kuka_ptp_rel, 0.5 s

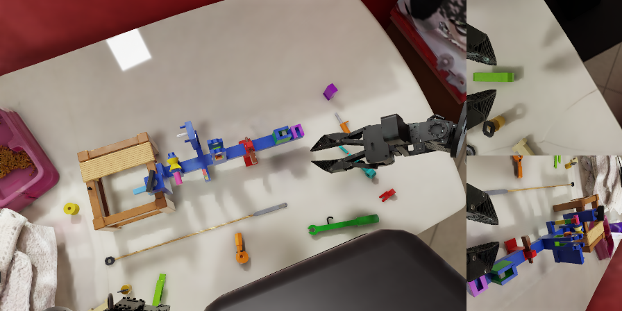R joints -25 -82 78 -104 -38 -21 23, 288 -217 161, 26 78 -57, 95 -32 0, 24. L joints -76 72 -141 -135 -84 -22 -50, 93 259 71, 2 0 -100, 48 88 1, 34. Camera 168 29 942, 23 -8 -97, -33 -94 0

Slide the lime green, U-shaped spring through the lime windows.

R: GRIP(24.6)
L: PTP_REL {A1 5.52, A2 -6.34, A3 0.28, A4 7.48, A5 -1.09, A6 5.89, A7 2.94}
L: GRIP(34.0)
